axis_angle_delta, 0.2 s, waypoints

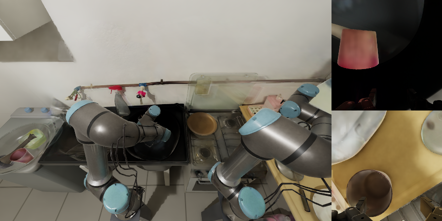R 450 -635 220, 8 -8 -99, -84 53 -11, 87. L 581 285 60, 37 40 -84, -42 88 23, 54. Camera -106 58 970, 66 4 -75, 3 -100 -2

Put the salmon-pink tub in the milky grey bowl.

right gripper: 8.8
left position: 3.7 -6.1 -4.8; rotation: 0.01 0.80 -0.60 25.6; gripper: 5.4
